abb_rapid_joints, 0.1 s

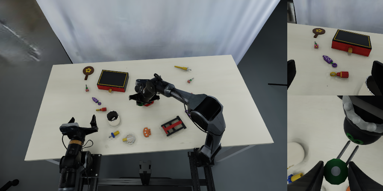R joints 43 106 -77 13 49 28, 287 7 135, 12 31 -94, 12 -95 -30, 31. L joints 1 1 1 -1 19 -6, 182 294 188, 97 0 -24, 3 -99 10, 100. Camera -161 4 934, 53 -2 -85, -5 -100 -1
T_ROB_R: MoveAbsJ [42.9,106.0,-76.6,13.5,48.9,28.3], vmax, fine, tool0;
T_ROB_R: g_MoveTo 31.0;
T_ROB_L: MoveAbsJ [1.0,1.0,0.8,-1.3,19.0,-6.4], vmax, fine, tool0;
T_ROB_L: g_MoveTo 99.8;

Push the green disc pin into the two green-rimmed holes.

T_ROB_R: MoveAbsJ [42.9,105.9,-77.0,13.5,48.8,28.3], vmax, fine, tool0;
T_ROB_R: g_MoveTo 20.1;
